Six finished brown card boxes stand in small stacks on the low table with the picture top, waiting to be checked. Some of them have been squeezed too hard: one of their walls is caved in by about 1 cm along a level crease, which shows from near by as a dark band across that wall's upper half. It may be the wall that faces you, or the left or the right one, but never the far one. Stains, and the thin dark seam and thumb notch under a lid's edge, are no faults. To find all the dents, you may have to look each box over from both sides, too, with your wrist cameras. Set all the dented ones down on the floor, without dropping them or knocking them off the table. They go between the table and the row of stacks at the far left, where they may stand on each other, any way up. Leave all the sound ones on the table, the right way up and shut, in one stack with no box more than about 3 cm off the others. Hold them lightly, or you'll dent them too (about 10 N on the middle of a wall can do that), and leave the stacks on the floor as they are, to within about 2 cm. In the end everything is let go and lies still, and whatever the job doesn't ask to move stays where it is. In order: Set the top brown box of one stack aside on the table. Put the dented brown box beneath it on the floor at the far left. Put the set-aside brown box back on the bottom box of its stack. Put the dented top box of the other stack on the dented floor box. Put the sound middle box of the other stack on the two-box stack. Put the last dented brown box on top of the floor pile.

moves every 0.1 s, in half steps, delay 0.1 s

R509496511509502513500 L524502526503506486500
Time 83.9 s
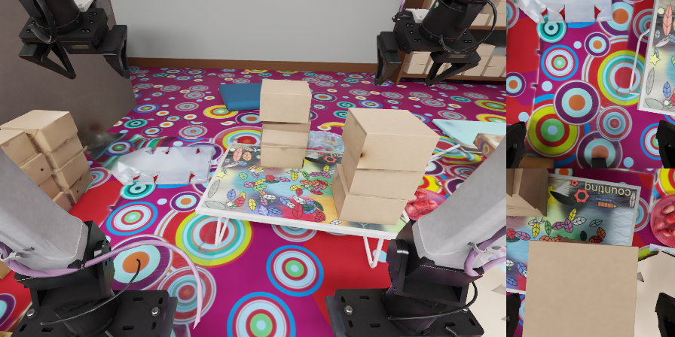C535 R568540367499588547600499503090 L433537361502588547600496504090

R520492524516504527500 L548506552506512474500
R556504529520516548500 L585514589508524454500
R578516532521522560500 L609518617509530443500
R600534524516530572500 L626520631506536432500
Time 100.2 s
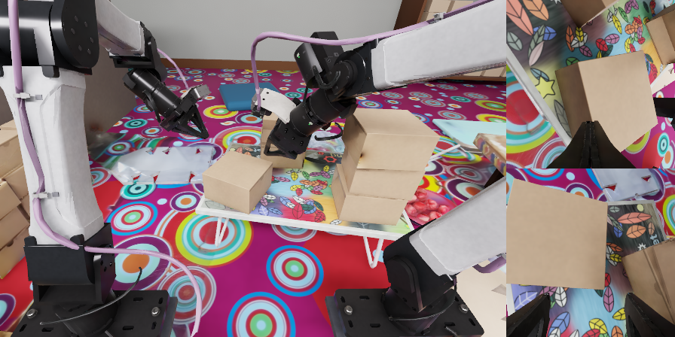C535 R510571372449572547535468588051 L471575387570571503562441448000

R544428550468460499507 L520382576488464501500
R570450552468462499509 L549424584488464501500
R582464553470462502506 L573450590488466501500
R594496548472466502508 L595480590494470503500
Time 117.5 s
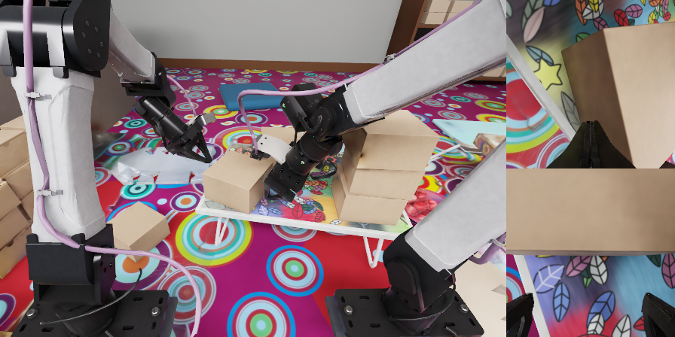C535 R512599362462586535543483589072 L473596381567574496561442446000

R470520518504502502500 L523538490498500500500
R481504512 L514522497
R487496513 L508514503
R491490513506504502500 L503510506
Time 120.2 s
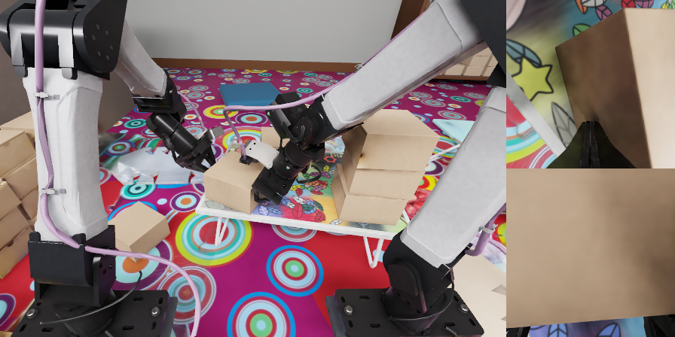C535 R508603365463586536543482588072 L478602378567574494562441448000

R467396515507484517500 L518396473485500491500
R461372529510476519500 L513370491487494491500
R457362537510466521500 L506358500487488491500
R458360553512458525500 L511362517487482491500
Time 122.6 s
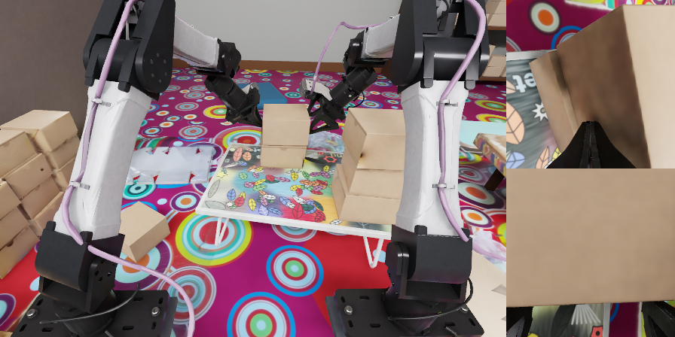C535 R540583417441578520504477597072 L507585416563574522577441477000

R520514476489496511500 L468496497502504502500
R524496472487496511500 L462472503
R527482470485498509500 L459454505504502502500
R518468479489498507500 L469438511508498501500
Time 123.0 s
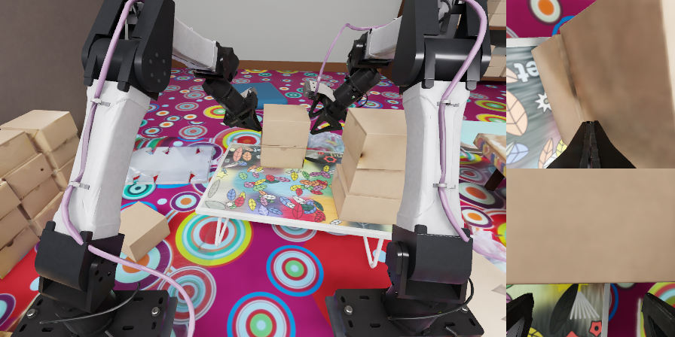C535 R543583417440578521504477597072 L505587413563575518577440478000

R507464487492498505500 L485422517512498499500
R499480484490498505500 L495432514514500499500
R498498480488498505500 L497440512514500499500
R496516474483498507500 L495450512512500499500
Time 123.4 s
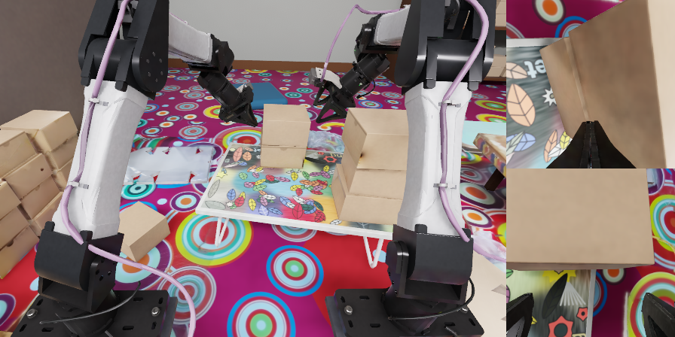C535 R545575419441577524504473596072 L503584414563575518577440479000

R498520474483498507500 L495452512514500499500
R498520476485498507500 L495450514514500499500
R498518478487498507500 L495452514514500499500
R497514482490498505500 L495452514514500499500
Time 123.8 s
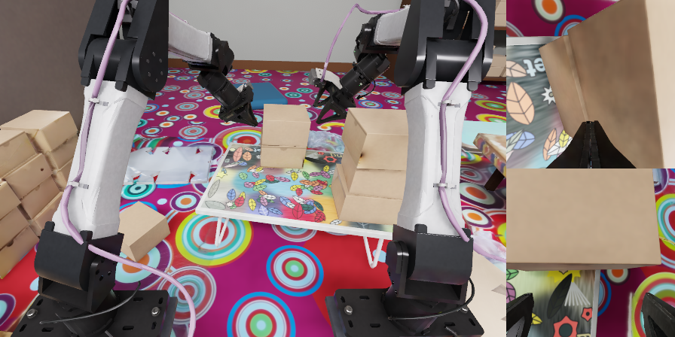C535 R545576418441578521504476597072 L503583414563575518577440479000

R497510486492498505500 L495460510512500501500
R499508490494500503500 L493476507508500501500
R499504494 L494496505
L494510501
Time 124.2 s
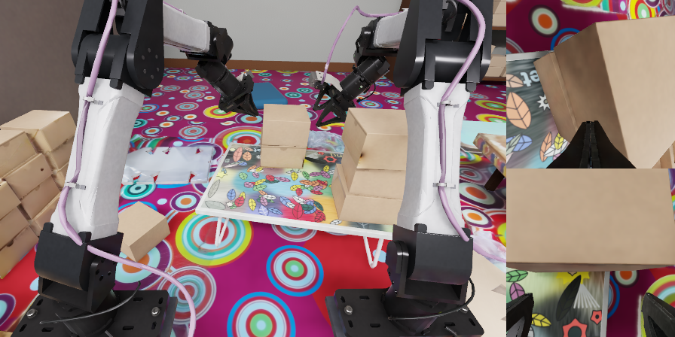C535 R544578416439577518504480598072 L503576415564573522576441475000

L496514500
L498514500
L498512500
L500512498
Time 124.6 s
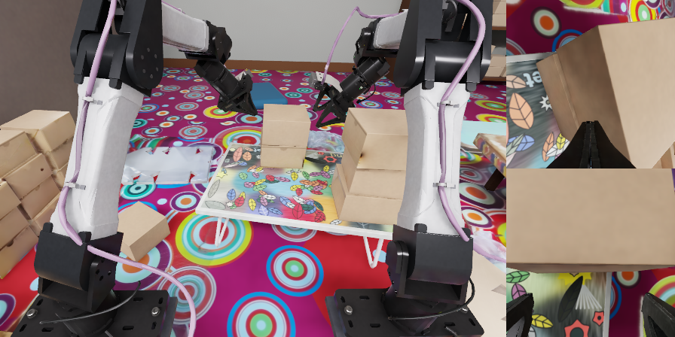C535 R544578415439577517504481598072 L503576416564573523577441475000

L500512498
L500512498
L500510498
L500510498
L500510498
R503466486496500502500 L501484482492500503500
R506436472490502501500 L503458468486502505500
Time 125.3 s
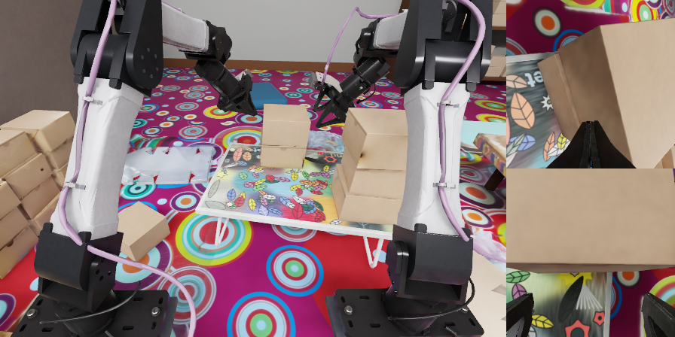C535 R544578415439577517504481598072 L502576415563574522577441475000

R529394460494514501500 L520414449492514503500
R550370454500526500500 L541378437500526500500
R576368432502540500500 L563376419506538497500
R591358421508548499500 L580376404509548493500
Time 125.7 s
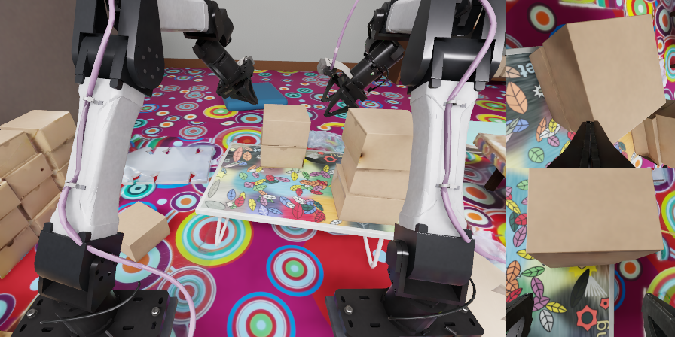C535 R549567411440577520511484598072 L504564412563575519577443472000

R598382404510550499500 L589398391513552489500
R601414396508552497500 L593414389517554487500
R602452384504552498500 L592446377513554487500
R604470382504552496500 L593450373515556485500
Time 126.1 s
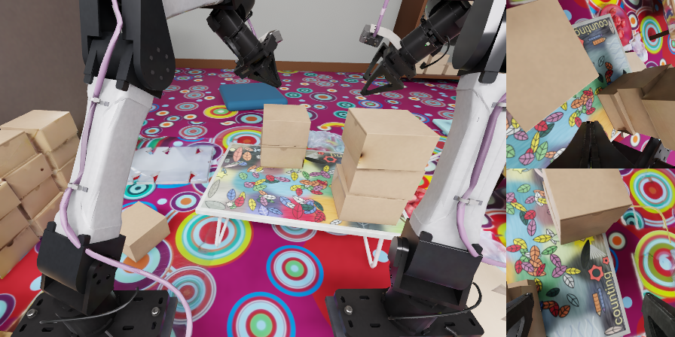C535 R566549395447576539537480591072 L517551399568573508566444450000

R600478382506546495500 L589452369513552483500
R594480383507542493500 L589450375514548481500
R581484394507532493500 L582456386513538483500
R568490403504522494500 L576462400511530483500
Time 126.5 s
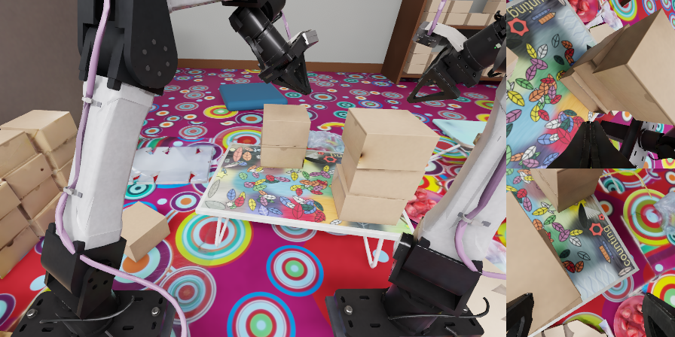C535 R584546375461576553562479576072 L531549379571570492549444433000

R553500420504514494500 L565470417509522483500
R542506431504508494500 L558474433509516485500
R526510452502504496500 L542482447505510486500
R515510467502502498500 L530490458503506490500
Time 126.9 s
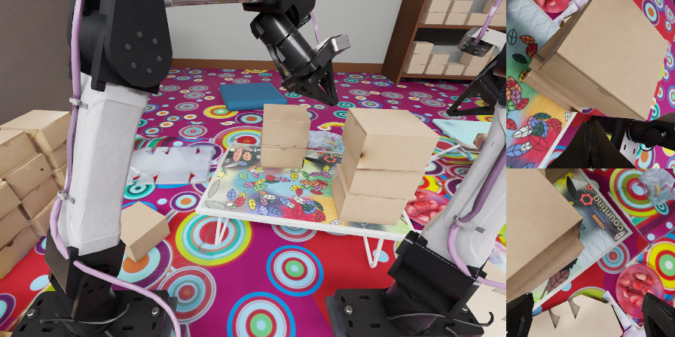C535 R596547362470576558571478566072 L540549366571569485538444426000

R503504484 L516484475503502490500
R495500492 L511476487503500490500
R494492498504496496500 L508468495505500490500
R494492498 L507466493505500490500
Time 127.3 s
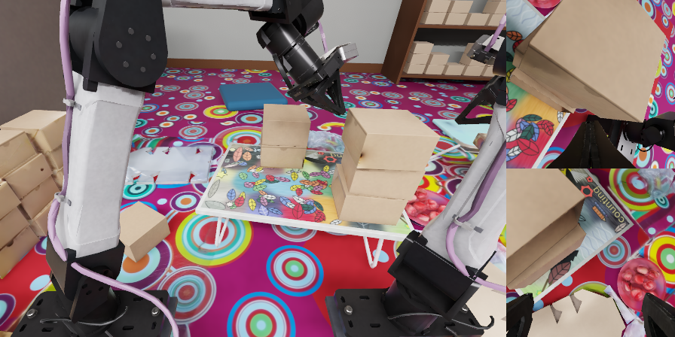C535 R598550360470576558572478566072 L542552363571569483537444426000

R494490498 L505468492505502490500
R494490498 L505468492505502490500
R496492498 L505472492503502492500
R496494498 L505482492
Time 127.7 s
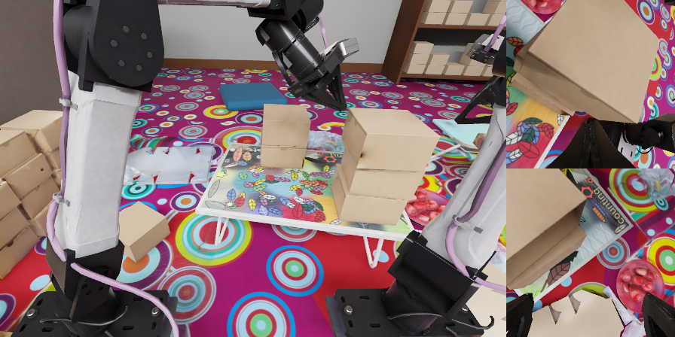C535 R597549360470576558571477566072 L542549363572567485536445425000

R498498498 L504494494
hold
hold
hold
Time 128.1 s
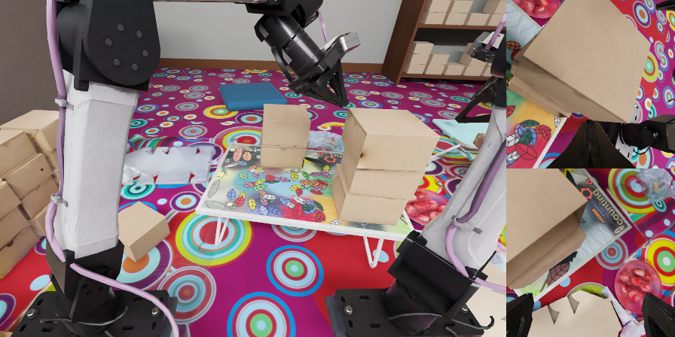C535 R597548359471575559571476566072 L543548362574566485535444425000

hold
hold
R506516504500502498500 L505514506504500498500
R509534511502502494500 L511528511506500495500
R507560513502504494500 L515558511506500497500
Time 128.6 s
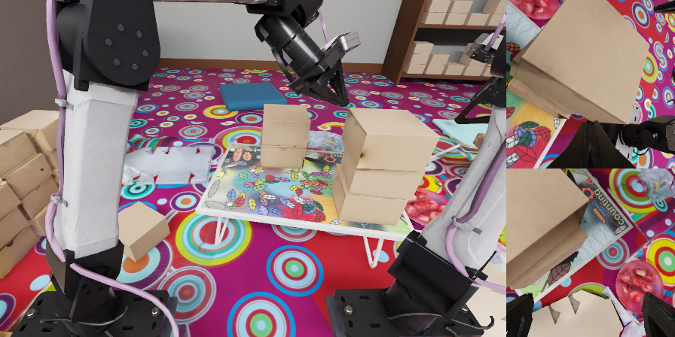C535 R597550359470575559571476567072 L543548362574565485534444425000

R507572515505504492500 L519576510
R499570514503506492500 L526572506504498498500
R493562515501506492500 L532566507502498498500
R477544514501506492500 L536552507
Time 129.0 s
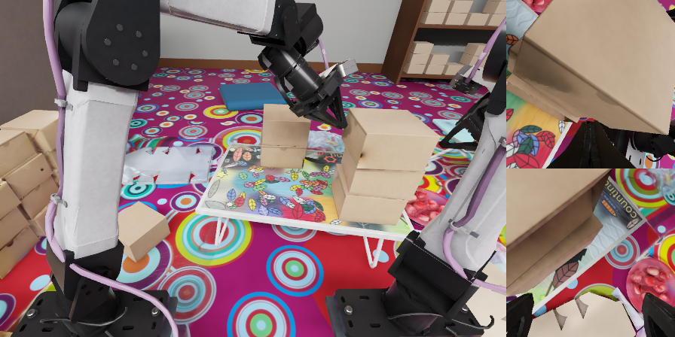C535 R594562358469575558572478566072 L545560362574565484534443425000

R463532511499506494500 L536548507500496502500
R462518501498502496500 L527546510498498506500
R462508493496500500500 L519544512495500508500
R459508483495500508500 L521536518496504504500
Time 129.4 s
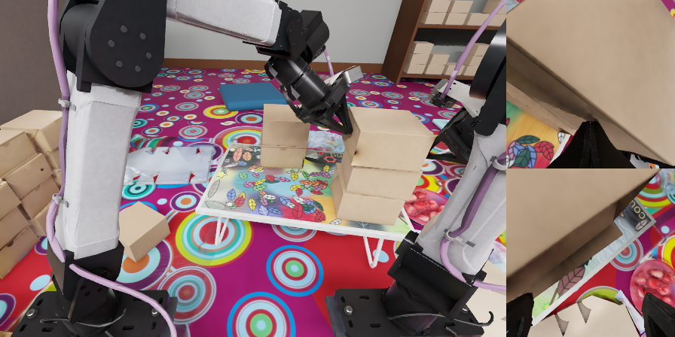C535 R589567358473576559571475565072 L548563362575565485535443425000

R456508476493500509500 L520522526496506500500
R450506474493502509500 L524514530496506500500
R450502476495502508500 L521514532496506500500
R451504482497502508500 L524516526496506502500
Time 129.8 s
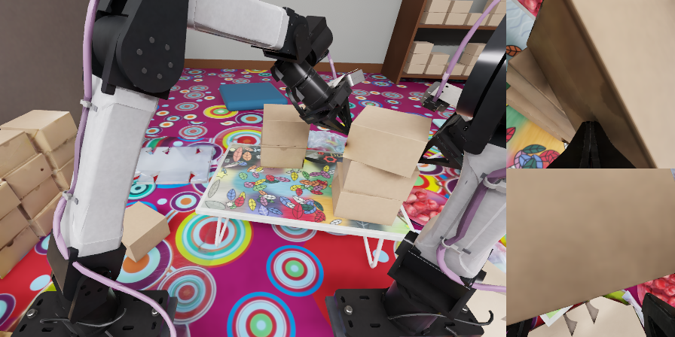C535 R583567355473576559571475566072 L552564367575565485534443425000

R451508484495502508500 L522520522494506503500
R456506492497500510500 L519522510492506503500
R462502497499496510500 L518522497492508501500
R487500493500498506500 L504520502494506503500
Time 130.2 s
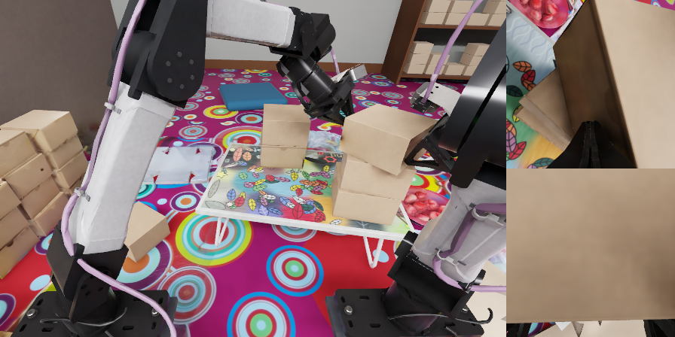C535 R578567352473576559572475565072 L554563372575565486534444425000

R503498484 L497516514498502504500
R505498488 L497516512
R504498494 L495520508
R500498502 L496524506498502506500
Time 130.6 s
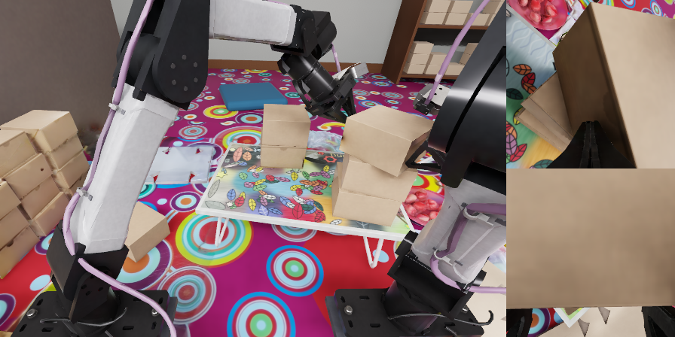C535 R577567350472576559573477565072 L555562373575564486534444424000

R501496506 L496524506498502506500
R503496506 L496524506498502506500
R503498506 L498526506496502506500
R505496506 L498526506
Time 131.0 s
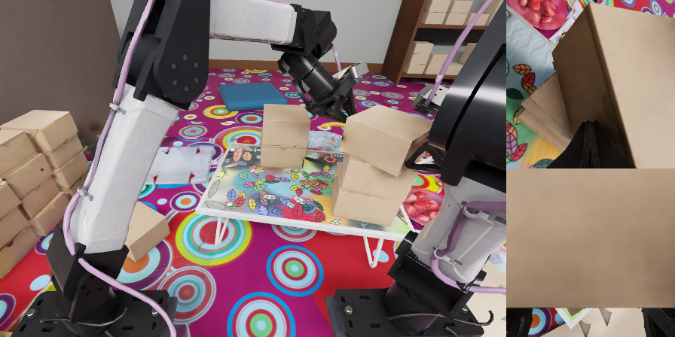C535 R577567350470576558572478566072 L555563373575565485533444424000

R505494506 L496520504
R506494504 L494508503
R504496502 L496498504
L498496502
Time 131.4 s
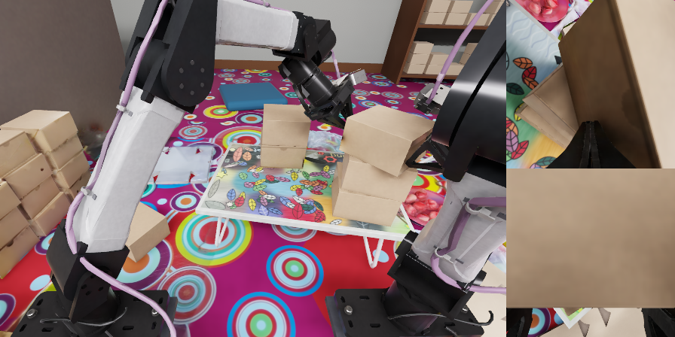C535 R577566350470575558572477566072 L555566373573566483534443425000

L500496500
L502496500
L502496500
L502496500
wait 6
R508502505500508498500 L514498495500504500500
R517504509498514496500 L527500488500508502500
R509504513498514496500 L531502489500506502500
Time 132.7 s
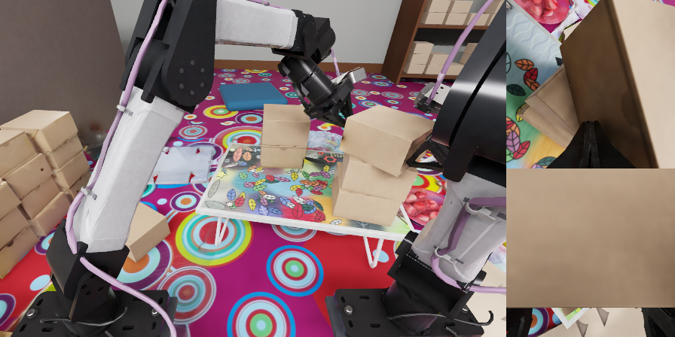C535 R578566351471575559572476565072 L555564374574566484534444424000

R497506510496510498500 L525512486500502502500
R489506507498504500500 L518518471496504504500
R483504507500502504500 L521516466494506503500
R479500506501498506500 L524512454492508501500
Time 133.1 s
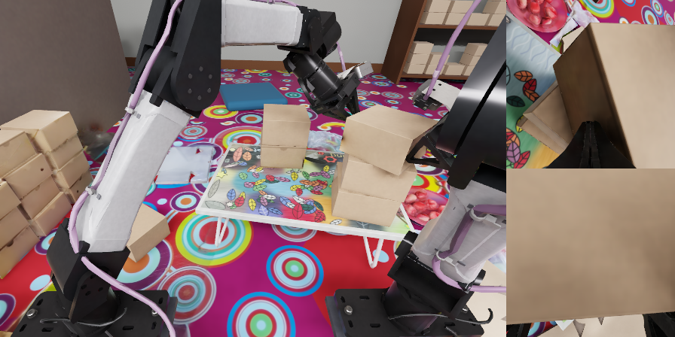C535 R578566353474576560574475563072 L558563375574565485532445423000

R475496506503496508500 L527510444488512501500
R475492506505496508500 L527508438486514501500
R471486506505496510500 L528506434484516501500
R470474504505496512500 L520494433484518501500
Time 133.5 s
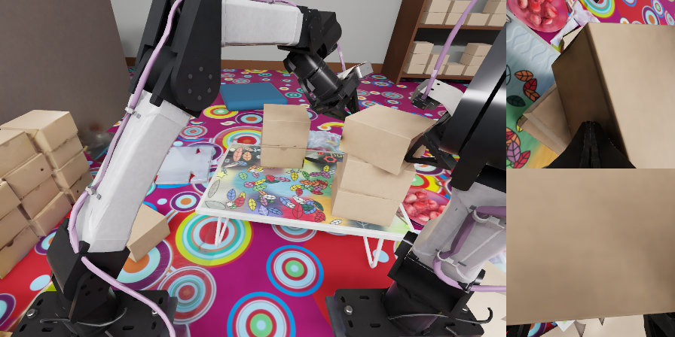C535 R578566353474576560574476563072 L558563375574565485533445423000

R468460503503498512500 L513482435482518501500
R461442513505502510500 L499460438484518499500
R452434522505504510500 L485446443484518497500
R437432531509502509500 L466448451484516497500
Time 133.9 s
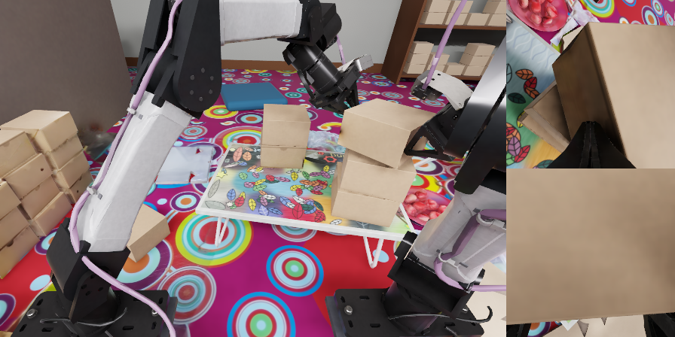C535 R576561353474576559575477563072 L556558375573566485534445424000

R431432538509502509500 L456446452484516495500
R426440542509500507500 L447450456485512493500
R428446546509498507500 L445436459489510489500
R430454548512494505500 L443424463495504486500
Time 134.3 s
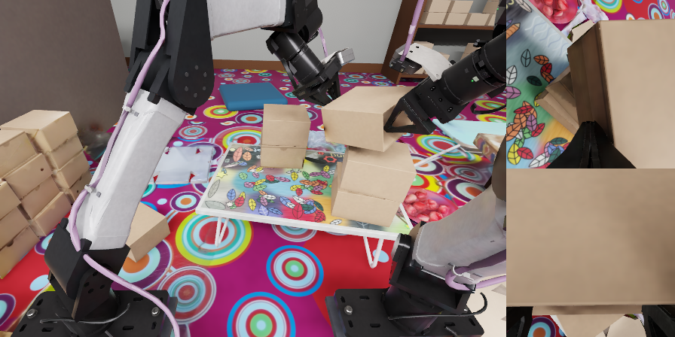C535 R564552358470575559572477565072 L546557379571569485539445426000

R430458550512492505500 L441420465497502484500
R421464554512486505500 L434430468499496484500
R415468557512482503500 L432440474501492484500
R405478558514478505500 L424454476501488484500
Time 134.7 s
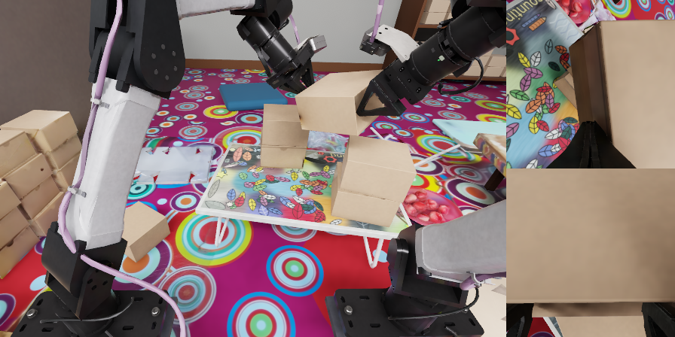C535 R551547362465574558566476571072 L531551382572569492546445430000

R399484562516476505500 L419462479505486484500
R389494561516476505500 L414472475507486485500
R382500563517476507500 L412480473507488485500
R377504560519482510500 L413496465507492485500
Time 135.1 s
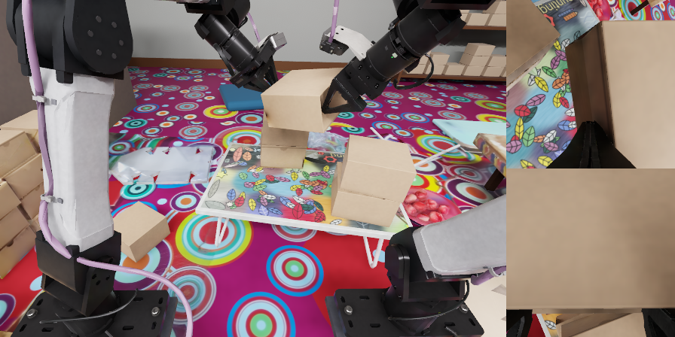C535 R535549367456575550554477581072 L512551383572569504556445438000

R373512560521488512500 L415508461507498485500
R371522554519498514500 L417526457503508486500
R371524554521506516500 L421534455501514486500
R369524551520514520500 L427540456501522486500
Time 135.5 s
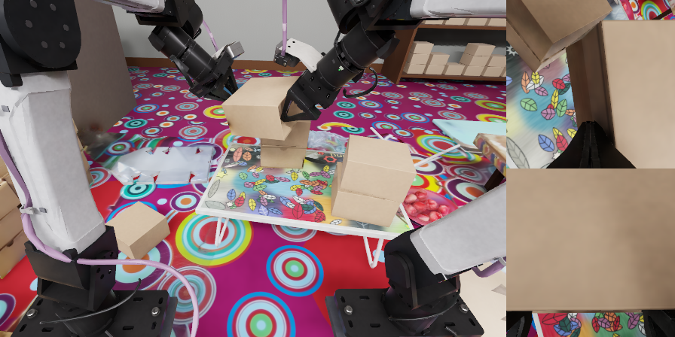C535 R516555370451574545545477586072 L491557383570570514564448443000

R368524547520520522500 L428544452499526486500
R366520545520524524500 L430544454499528486500
R362514543522526526500 L431554458495528486500
R358512538522524528500 L431568456489526489500
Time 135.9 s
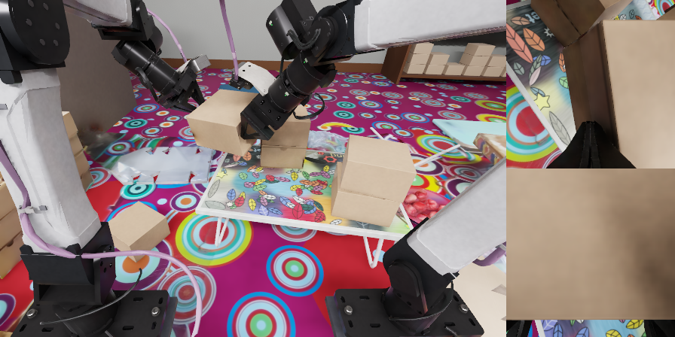C535 R497565370451574546547478585072 L472565384569571516563452439000

R357512534522524530500 L429574456487526491500
R359514534522520530500 L430570454485522491500
R357514532522518530500 L428568454485520491500
R355510534522514530500 L427564456485516491500
